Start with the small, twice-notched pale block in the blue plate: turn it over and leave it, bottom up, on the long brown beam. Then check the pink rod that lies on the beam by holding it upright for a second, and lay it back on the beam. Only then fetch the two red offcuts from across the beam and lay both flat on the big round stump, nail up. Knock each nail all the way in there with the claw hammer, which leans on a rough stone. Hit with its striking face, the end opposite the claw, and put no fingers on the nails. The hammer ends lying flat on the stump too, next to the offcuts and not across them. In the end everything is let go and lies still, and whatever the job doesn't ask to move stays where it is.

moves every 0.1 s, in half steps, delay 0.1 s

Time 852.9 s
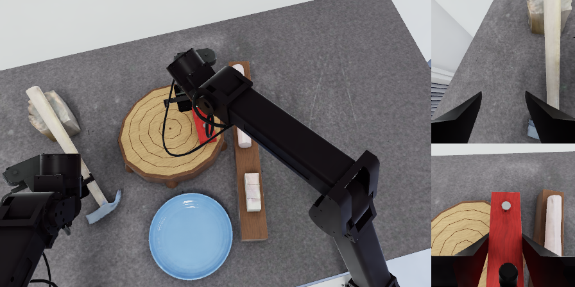C567 R486663349485580557597501524044 L410664288438573528570535562062

R432580462
R465584485499504496490
R480572496
R491552503
R496542505
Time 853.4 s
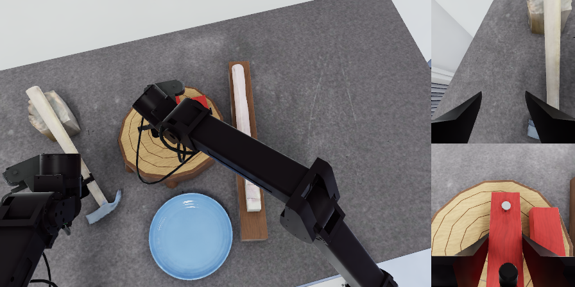C567 R473677341485582556597500525044 L410664288438573528570535562062

R501528504
R503516505
R503510505501502496514
R503510503501502496511
R506512502501502496508
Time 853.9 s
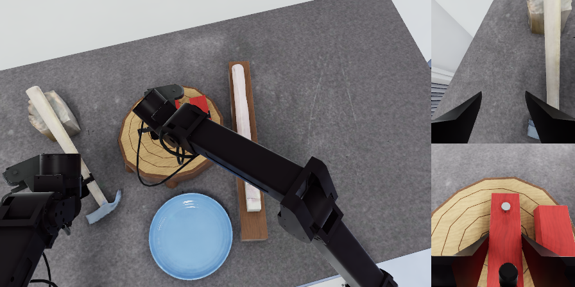C567 R472680342485581557597501524050 L410664288438573528570535562062

R504514499
R502510499
R502504499
R503476490
R504450480
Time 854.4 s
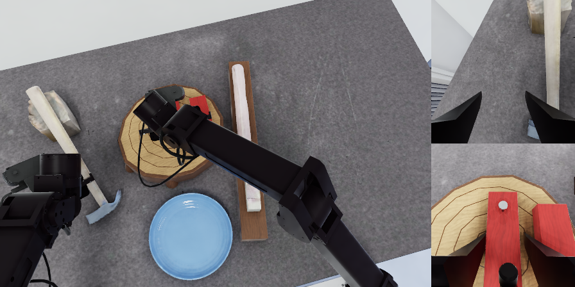C567 R473681342487581557597499524054 L410664288438573528570535562062

R511426472
R515416471
R524436476505494504500
R531456480508488507500
R540466485517478514510
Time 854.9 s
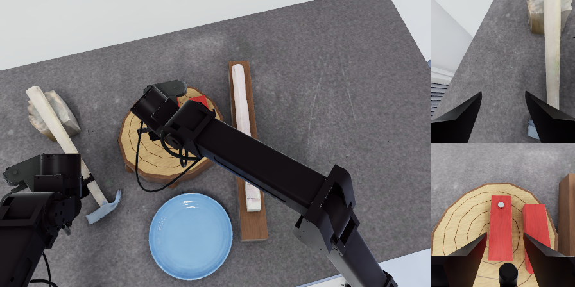C567 R476668336485580558597499526054 L410664288438573528570535562062

R548464487523472522510
R552462489528468525512
R549460490530464526507
R548466487533460529500
R548470486535456530500
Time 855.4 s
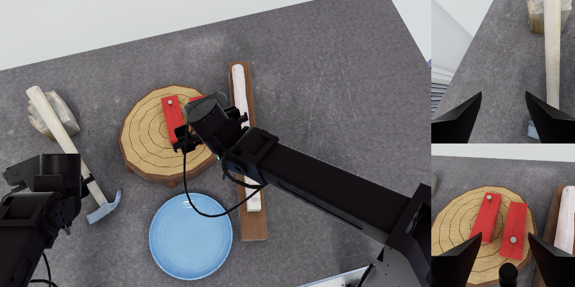C567 R491664331462567564589507545069 L410664288438573528570535562062

R554472481540452533500 L510502522
R557470478544448534500 L518506543
R560468475548446536500 L531512575
R559466472548446536500 L539514591
R552466472542450532500 L538514587
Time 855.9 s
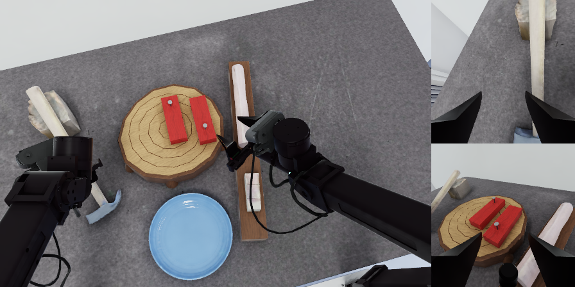C567 R508663327428536560567510574069 L414665299438573529570535562062

R544468472540456527500 L531512570
R531476474531466520500 L521508548
R522480477523474513500 L511508533
R507482483514484509500 L504506514
R502488488507490504500 L499504502
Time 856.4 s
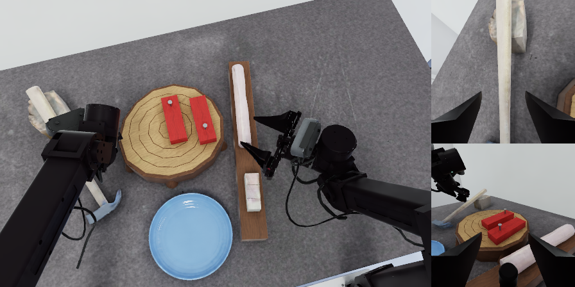C567 R517660324412511546546502589069 L420667314439573529571535562062

R499494491504494501500 L499502498
R499496491
R500496492
R500496492
R500494494
